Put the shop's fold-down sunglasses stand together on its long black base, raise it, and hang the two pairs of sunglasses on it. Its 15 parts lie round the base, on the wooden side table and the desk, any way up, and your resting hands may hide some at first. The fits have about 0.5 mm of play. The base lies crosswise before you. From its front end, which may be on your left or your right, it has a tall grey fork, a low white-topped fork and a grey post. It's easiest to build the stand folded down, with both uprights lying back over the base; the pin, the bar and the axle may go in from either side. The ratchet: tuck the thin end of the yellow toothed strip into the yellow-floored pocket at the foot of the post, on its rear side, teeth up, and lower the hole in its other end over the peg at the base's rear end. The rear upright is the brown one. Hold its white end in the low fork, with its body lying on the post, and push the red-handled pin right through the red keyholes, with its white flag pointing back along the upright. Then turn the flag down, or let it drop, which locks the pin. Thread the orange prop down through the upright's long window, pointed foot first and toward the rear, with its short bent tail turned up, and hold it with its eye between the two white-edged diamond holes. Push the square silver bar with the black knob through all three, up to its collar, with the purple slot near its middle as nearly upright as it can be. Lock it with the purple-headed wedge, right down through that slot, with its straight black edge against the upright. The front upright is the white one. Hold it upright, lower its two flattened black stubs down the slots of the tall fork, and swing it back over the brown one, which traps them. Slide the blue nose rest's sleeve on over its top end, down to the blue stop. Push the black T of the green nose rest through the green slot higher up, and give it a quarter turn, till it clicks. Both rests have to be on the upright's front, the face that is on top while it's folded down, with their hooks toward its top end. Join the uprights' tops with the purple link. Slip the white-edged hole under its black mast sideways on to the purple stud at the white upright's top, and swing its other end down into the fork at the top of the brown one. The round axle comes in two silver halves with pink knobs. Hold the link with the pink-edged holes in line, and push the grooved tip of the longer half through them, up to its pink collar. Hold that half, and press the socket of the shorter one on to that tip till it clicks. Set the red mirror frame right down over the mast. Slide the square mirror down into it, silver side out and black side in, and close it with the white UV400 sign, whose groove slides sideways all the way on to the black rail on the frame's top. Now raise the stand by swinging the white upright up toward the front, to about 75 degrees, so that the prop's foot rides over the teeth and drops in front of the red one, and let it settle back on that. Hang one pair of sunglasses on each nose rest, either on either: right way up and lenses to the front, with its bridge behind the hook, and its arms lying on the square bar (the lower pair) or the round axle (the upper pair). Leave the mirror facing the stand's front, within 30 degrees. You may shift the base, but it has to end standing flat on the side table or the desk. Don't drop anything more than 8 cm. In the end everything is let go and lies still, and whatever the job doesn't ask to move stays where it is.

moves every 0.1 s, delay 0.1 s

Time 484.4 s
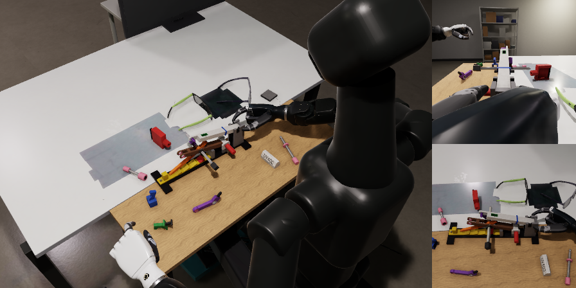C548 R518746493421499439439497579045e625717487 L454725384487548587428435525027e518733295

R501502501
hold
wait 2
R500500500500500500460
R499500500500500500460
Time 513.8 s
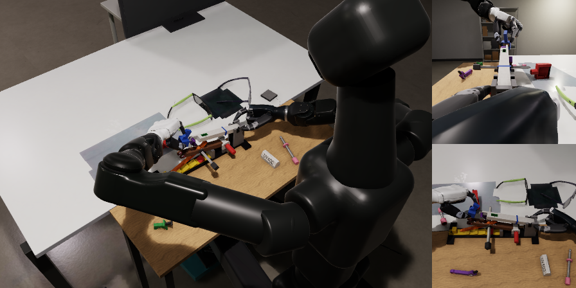C548 R518747493421499439439497579036e626717486 L478732465543585529498469595033e452668378

L510503505
L508502502
L507502499
L505502498
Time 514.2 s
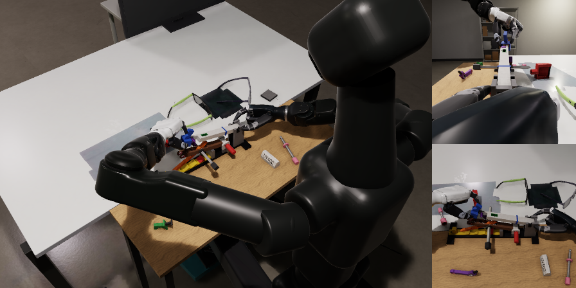C548 R518747493421499439439497579036e626717486 L480732465543585529498468595033e452668379

L505502497
L507501500500497501490e499505497
L508500503501494501490e499505498
L510501502502493500490
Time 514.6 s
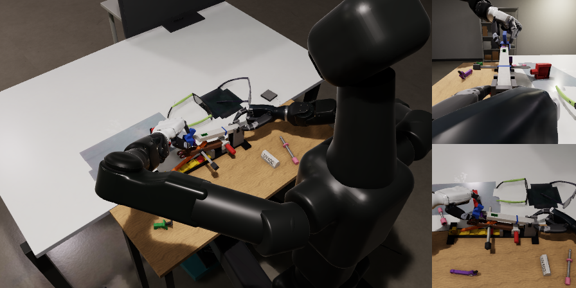C548 R518747493421499439439497579036e626717486 L482732466540585533493467594033e452669378

L509503501502493501490
L509503502501495500490
L510503503
L511503504500499499490
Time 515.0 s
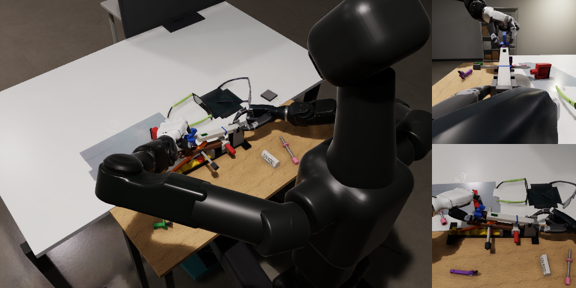C548 R519747493421499439439497579036e626717486 L482732467536585538486465593032e452669378

L513503505500499500490
L514504506e506496516
L515504506e506495517
L516504506
